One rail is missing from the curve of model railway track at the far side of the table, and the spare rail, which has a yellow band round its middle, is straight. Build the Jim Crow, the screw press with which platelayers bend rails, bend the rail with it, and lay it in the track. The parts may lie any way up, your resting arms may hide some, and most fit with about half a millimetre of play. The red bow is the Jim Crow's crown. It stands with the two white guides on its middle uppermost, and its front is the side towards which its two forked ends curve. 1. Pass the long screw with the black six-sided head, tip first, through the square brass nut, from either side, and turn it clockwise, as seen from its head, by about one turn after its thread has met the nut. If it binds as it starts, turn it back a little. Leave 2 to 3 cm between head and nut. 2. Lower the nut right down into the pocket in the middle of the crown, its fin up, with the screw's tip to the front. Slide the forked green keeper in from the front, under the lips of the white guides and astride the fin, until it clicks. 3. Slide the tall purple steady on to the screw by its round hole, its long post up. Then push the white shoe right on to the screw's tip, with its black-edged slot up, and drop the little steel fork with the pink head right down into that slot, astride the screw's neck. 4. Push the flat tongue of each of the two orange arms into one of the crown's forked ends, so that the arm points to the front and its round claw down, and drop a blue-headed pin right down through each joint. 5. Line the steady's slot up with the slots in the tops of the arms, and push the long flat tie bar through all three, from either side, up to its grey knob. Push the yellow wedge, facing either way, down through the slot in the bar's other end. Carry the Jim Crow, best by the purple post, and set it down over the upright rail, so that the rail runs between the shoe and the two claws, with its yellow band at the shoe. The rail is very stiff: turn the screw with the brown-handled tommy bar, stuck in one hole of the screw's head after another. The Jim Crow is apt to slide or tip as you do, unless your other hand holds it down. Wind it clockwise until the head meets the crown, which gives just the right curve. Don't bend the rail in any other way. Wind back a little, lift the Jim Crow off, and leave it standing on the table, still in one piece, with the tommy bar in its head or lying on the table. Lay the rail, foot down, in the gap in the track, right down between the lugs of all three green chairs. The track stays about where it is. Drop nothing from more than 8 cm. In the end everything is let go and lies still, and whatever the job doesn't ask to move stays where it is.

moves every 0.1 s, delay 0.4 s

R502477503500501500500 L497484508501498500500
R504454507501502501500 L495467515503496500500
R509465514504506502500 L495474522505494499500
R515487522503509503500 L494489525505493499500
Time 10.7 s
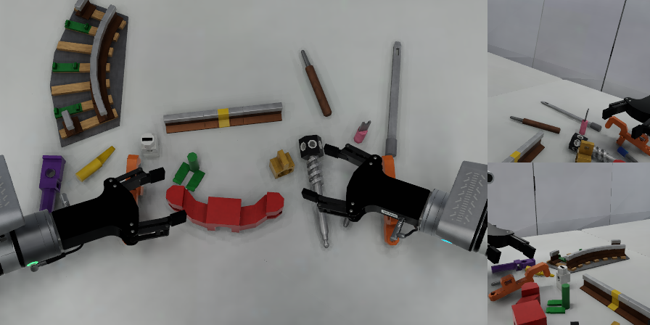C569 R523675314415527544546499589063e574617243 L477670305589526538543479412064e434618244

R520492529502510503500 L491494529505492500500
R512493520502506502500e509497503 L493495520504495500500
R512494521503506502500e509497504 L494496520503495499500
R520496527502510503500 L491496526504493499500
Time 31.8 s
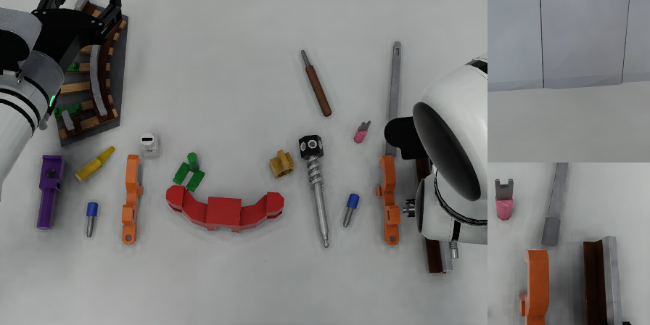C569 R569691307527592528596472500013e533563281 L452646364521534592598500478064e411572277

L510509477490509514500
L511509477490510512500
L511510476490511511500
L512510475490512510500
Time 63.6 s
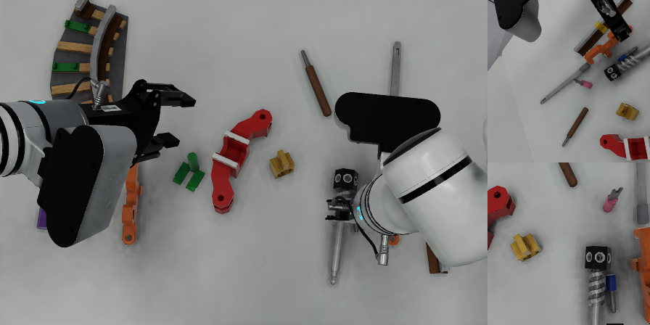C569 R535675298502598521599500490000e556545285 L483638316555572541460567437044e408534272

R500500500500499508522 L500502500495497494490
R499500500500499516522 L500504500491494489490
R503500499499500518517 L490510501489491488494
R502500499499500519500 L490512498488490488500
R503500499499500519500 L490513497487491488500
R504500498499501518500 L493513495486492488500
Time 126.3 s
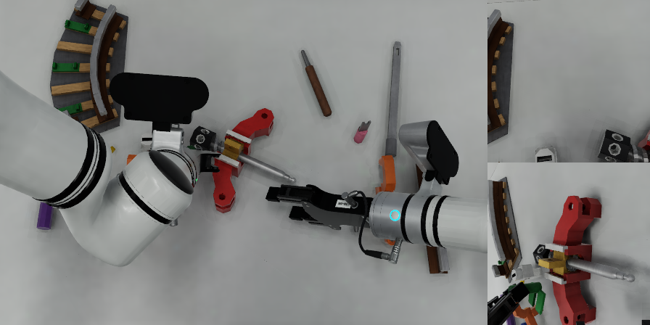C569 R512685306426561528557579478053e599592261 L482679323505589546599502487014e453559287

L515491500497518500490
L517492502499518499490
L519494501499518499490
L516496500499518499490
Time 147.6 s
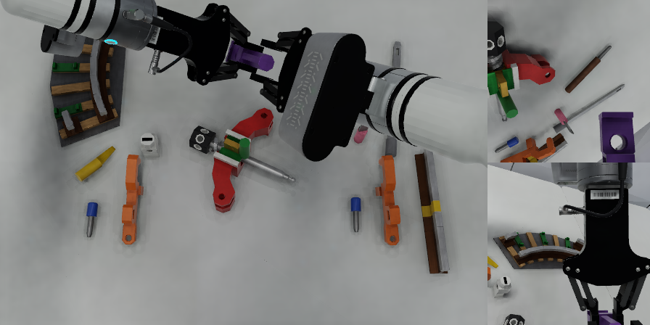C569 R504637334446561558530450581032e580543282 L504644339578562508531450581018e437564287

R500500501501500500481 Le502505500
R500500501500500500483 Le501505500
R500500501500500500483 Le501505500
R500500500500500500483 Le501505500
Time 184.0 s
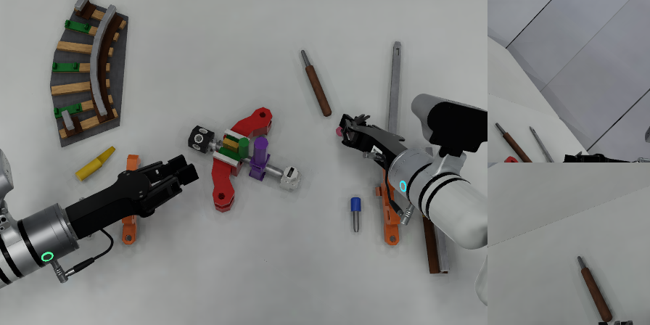C569 R536680335468562572589546500013e598606242 L484654309587509548540431440028e402603240

R489493495495505518490
R489492495495504518490
R489492496494504518490
R490492496494504518490
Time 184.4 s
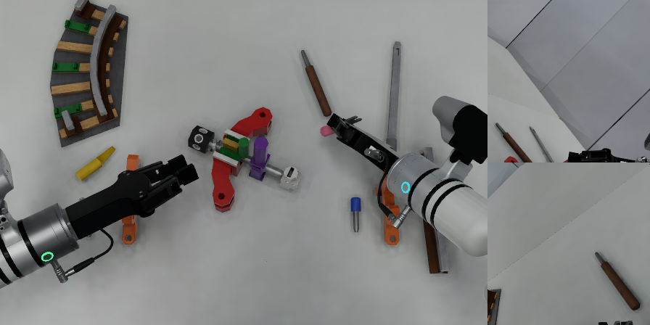C569 R531677333458556571573567491013e598608237 L484654309587509548540431440028e402603240

R490492496494504517490
R489493495493503517490
R489492495493502517490
R490491497493502517490
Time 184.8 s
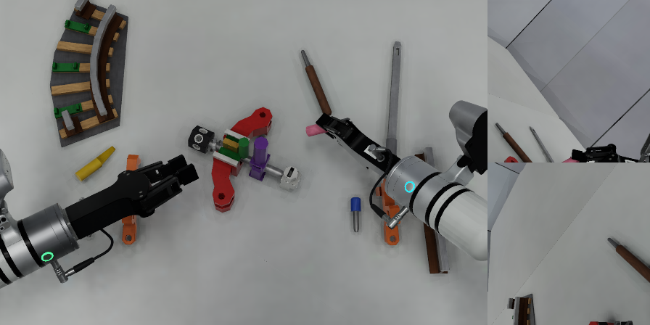C569 R527674331449550570555582481013e599608236 L484654309587509548540431440028e402603240

R489491497493502517490
R488491497492502517490
R488491497492501517490
R489490497492501516490
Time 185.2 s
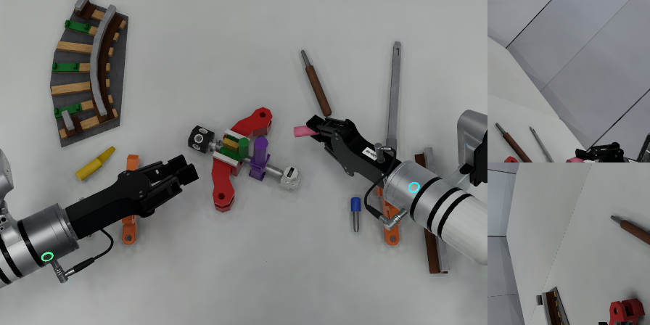C569 R522670329440542567528591468013e599607237 L484654309587509548540431440028e402603240

R489490497492501516490
R488490497491500516490
R488491498491499516490
R487489498491499516490
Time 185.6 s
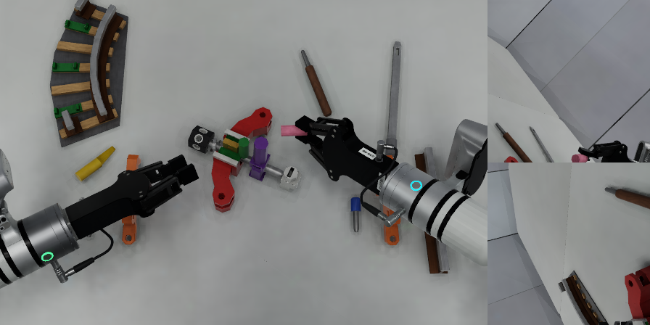C569 R517667327432534564504590456013e599606240 L484654309587509548540431440028e402603240

R488490497491499516490
R487489496491498516490
R487490497490498515490
R486489497490498515490
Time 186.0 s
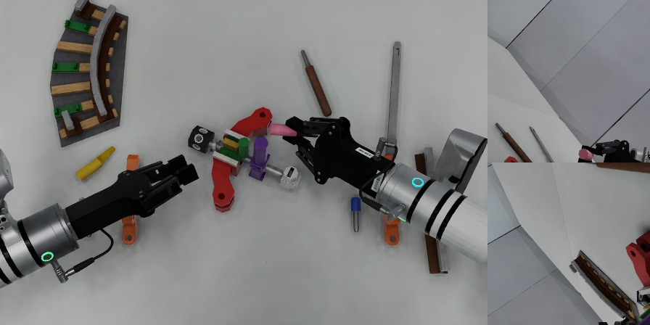C569 R513664325425526560483581443013e598605244 L484654309587509548540431440028e402603240

R486490496490498515490
R486490496489497515490
R486490496489497515490
R491492499495498508490
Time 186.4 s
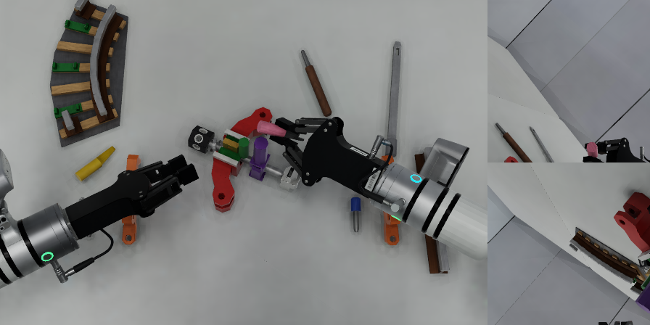C569 R508661324419518556467565431013e595605249 L484654309587509548540431440028e402603240

R495496499
R498498500
R499499500
hold
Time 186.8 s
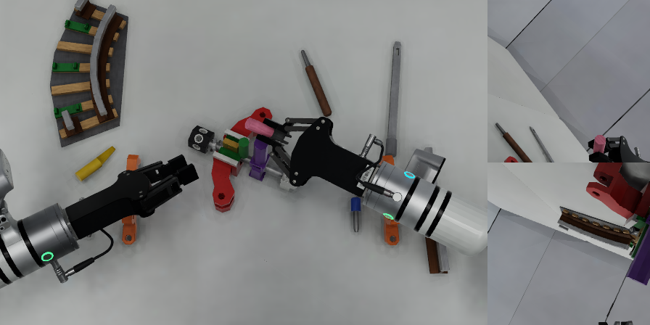C569 R504658322414509551458545421013e590607252 L484654309587509548540431440028e402603240

hold
L512499509
L523498519
L522496516
L521497513500502499500
L521499515
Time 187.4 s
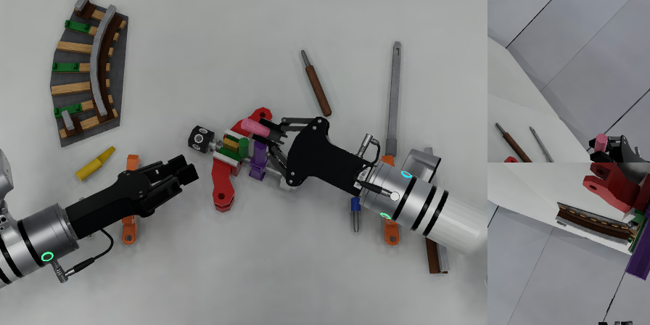C569 R503657322414509550458545421014e590607252 L484654309587509548540431440028e403603241

L522497514
L518499510
L514501508
L513501506
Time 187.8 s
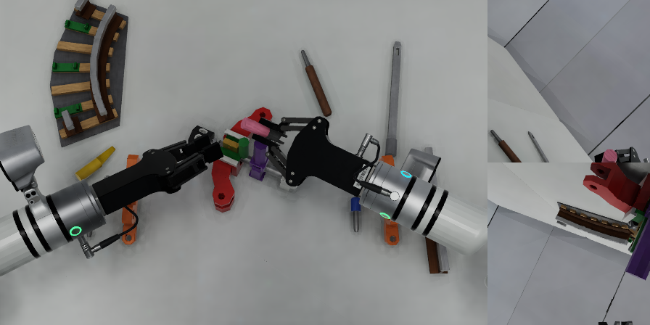C569 R503657322414509550458545421014e590607252 L492653316588509547540431440028e406604246

L511500505
L508500503
L506501503
L506501503
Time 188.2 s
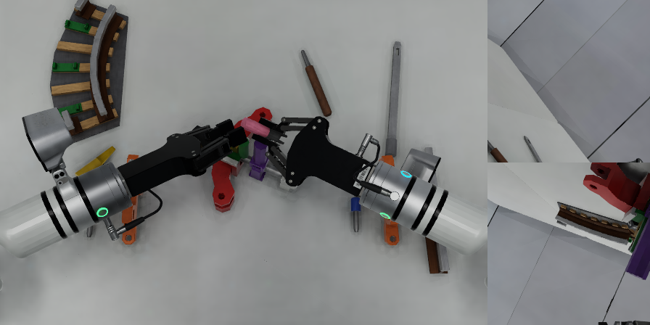C569 R503657322414509550458545421014e590607252 L499653320588509547539431440028e411606250

L507500503
L507500503
L505501503
L503500501500500500472
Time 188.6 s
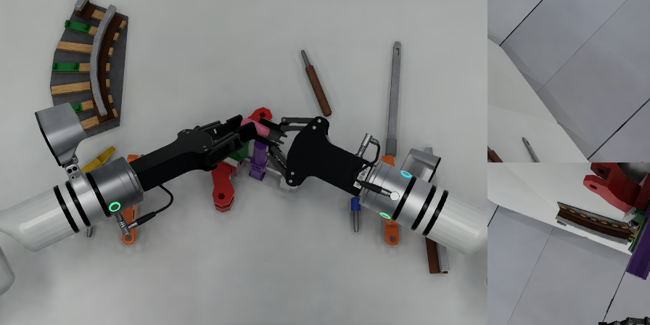C569 R503657322414509550458545421014e590607252 L502654322588509547539431440028e413606251

L502500500500500500472
L501500500500500500485
L500500500500500500488
L500500500500500500488
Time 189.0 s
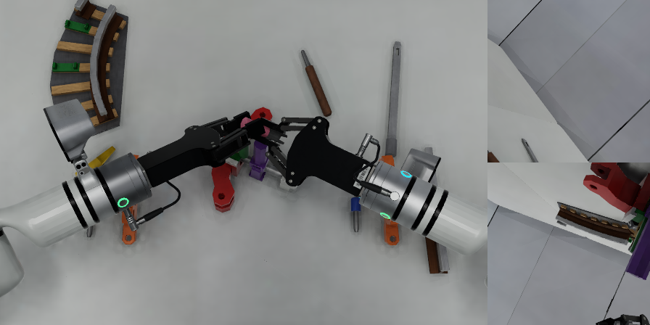C569 R503657322414509550458545421014e590607252 L504654323588509547539431440022e414607252

L500500500500500500488
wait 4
R500500500500500500523
R500500500500500500523
R500500500500500500519
hold
hold
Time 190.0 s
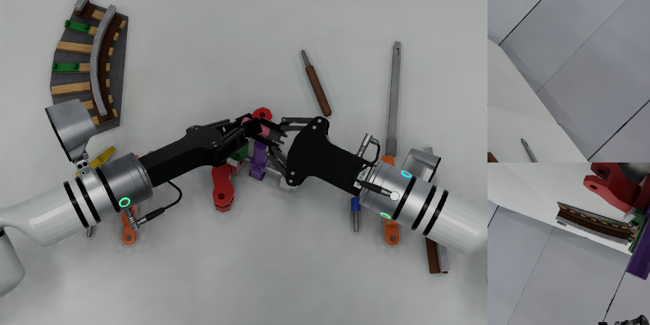C569 R503657322414509550458545421014e590607252 L504654323588509547539431440013e414607252

hold
hold
R504500498
R508499495
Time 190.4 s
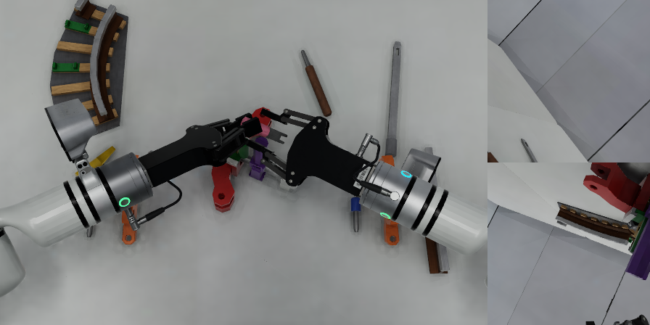C569 R503657322414509550458545421035e590607252 L504654323588509547539431440014e414607253

R520499488 L502502500497501505490
R529498483 L503504499494502510490
R530500484 L500503500494502511490
R520507488505498494500 L500504501493502514490
R511515490510496488500 L502505500492503516490
R508517490511496487500 L502503501493504517490
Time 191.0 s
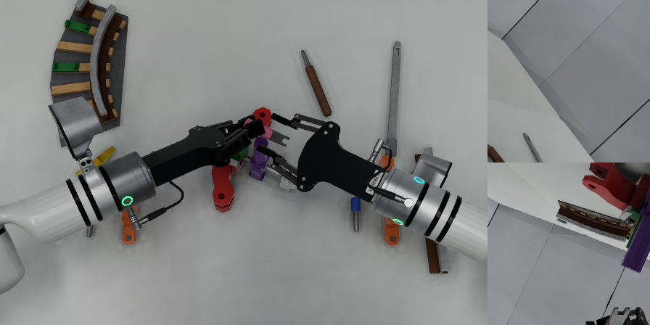C569 R508656319414508550458545421035e593606251 L505654322588514545541430442014e412604254

R509518490510496487500 L502504502493504518490
R509519490510495487500 L504502502495504518490
R509519491511495487500 L506501503496505518490
R509518491512495487500 L507502502497505519490
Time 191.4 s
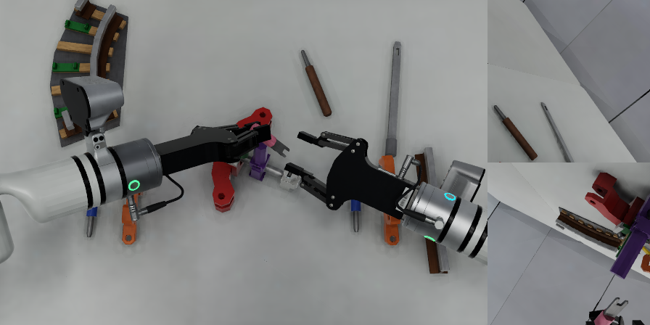C569 R515659314413512548466557425035e598604248 L507657321585537539553432449014e406593261

R509518490511494487500 L509500503500505519490
R509518491511494487500 L513500502502505518490
R509518491511494488500 L514502501503505518490
R509518490511493488500 L516504498507504517490
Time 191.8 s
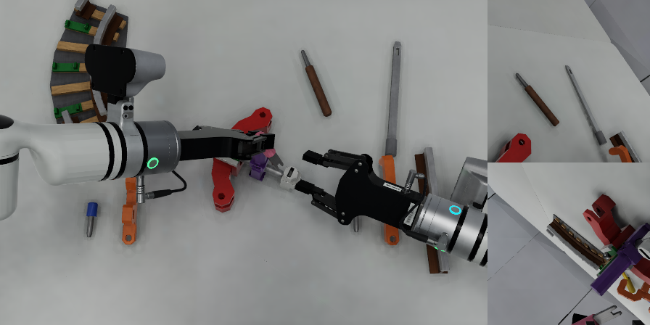C569 R517665311413519545481572433035e599603247 L507660320575559530565441453014e410576275

R508518490511493488500 L518504496510502516490
R508518490511493489500 L515509494512498513490
R510519491511493488500 L514509495515496510490
R504511493505495493500 L507508494509498505490
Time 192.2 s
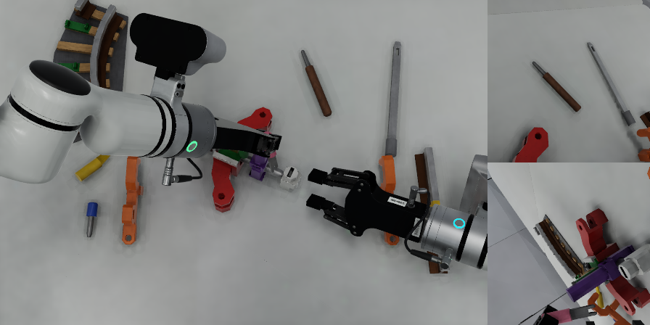C569 R521672307413527541501584447035e599603247 L509663321557578526577460450014e429557286

R503509494504496495500 L505508493507497502490
R505510494507494493500 L503506499510494502490
R505511494507495493500 L506507493509495502490
R502506497504497496500 L505505494505498501490
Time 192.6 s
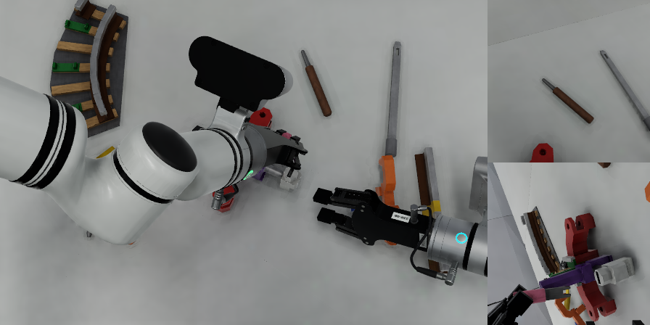C569 R524679303414535537521591464035e599603247 L515665321540581543584486448013e445559288

R503506498502498497500 L504506496503499500490
R503507497503497497500 L502506499503498500490
R502506496504496496500 L502507497503498501490
R501505496504496496500 L502506498503498500490
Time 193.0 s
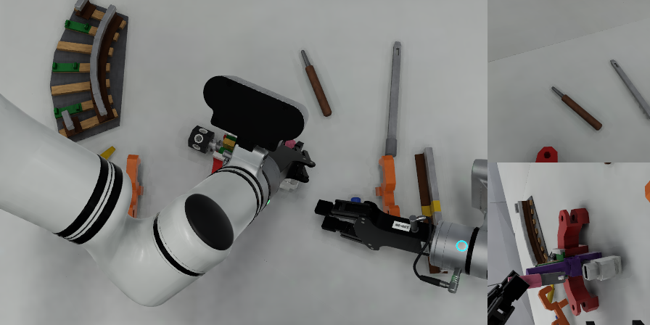C569 R525682301415540534532591474035e599603247 L516667320534576556588496452013e451568287

R502506496504497497500 L502507498503498500490
R503506497503497497500 L501507498503498500490
R501503498 L502504497
L501502498
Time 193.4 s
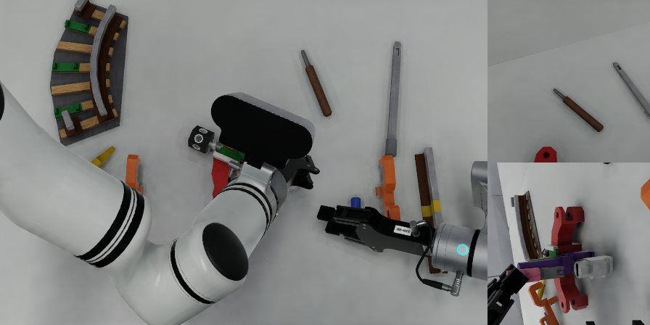C569 R526685300415542533537591480035e599603247 L517669320532573560589498455014e454573286

hold
hold
hold
L500502499
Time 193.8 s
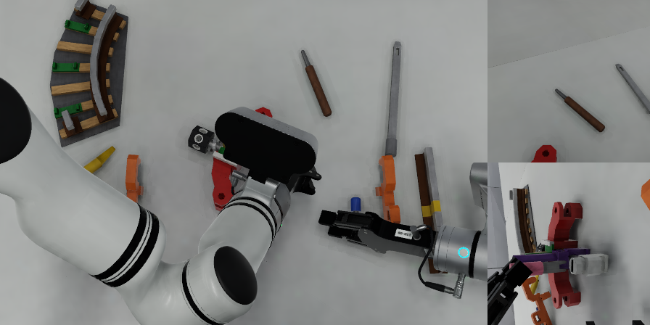C569 R527686299416544532541590484035e598603247 L517671319531571563590500456014e456577284

L500503498500501499490
L500504498
L500504499
L500504500
L500505499
L500506499
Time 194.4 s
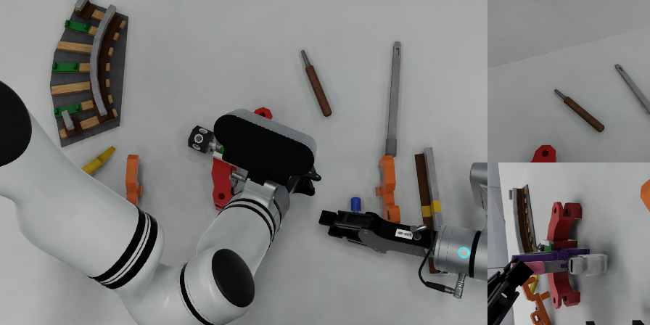C569 R528686299416544531541590484035e598603247 L517672319532571563590499456014e456577284

L501506499
L501504499
hold
hold
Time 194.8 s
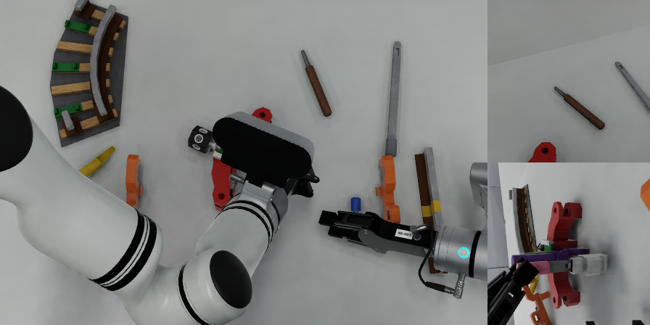C569 R528686299416544531541590484035e598603247 L517673319532571563590499456014e456579284

hold
L500504500
L500507500
L500508499
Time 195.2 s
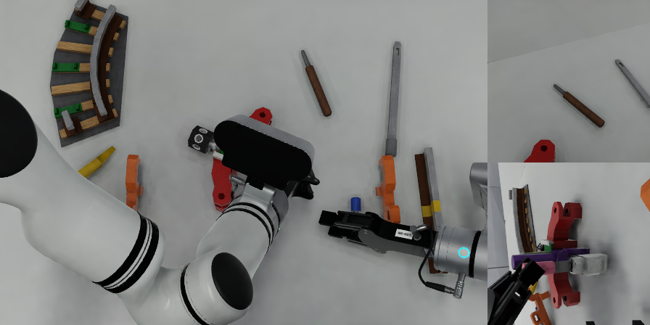C569 R528686299416544531541590484035e598603247 L517674319532571563590499456014e456579283

L500508499
L500506499
L500506499
L501506500
L500506499
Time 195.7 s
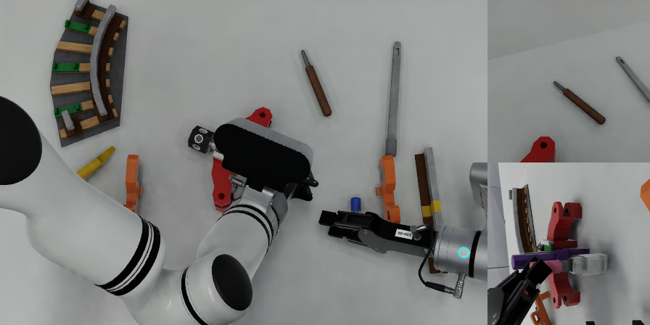C569 R528686299416544531541590484035e598603247 L517677319532571563590499456014e456581282

L500503499
hold
hold
hold
